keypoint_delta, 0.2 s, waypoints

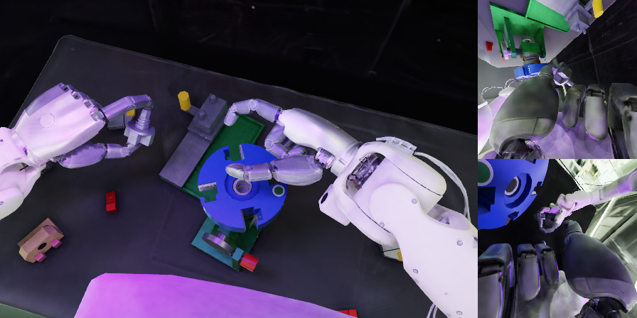R -4 514 238, -93 37 -6, 3 -9 -100, 64, tips -53 -56 202, -50 -130 203, -21 -75 99, -2 -79 92, 15 -87 82. L -159 559 301, 64 66 39, 33 -70 64, 52, tips -52 67 200, -52 132 201, -20 75 102, 0 77 96, 19 83 84. Camera 796, 0 92 40, 100 0 0

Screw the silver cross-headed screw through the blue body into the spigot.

R506506495496482512489476504t500500500i500501500l500500500 L508490495497514475530454531t500500500i500500500m500500500r500500500
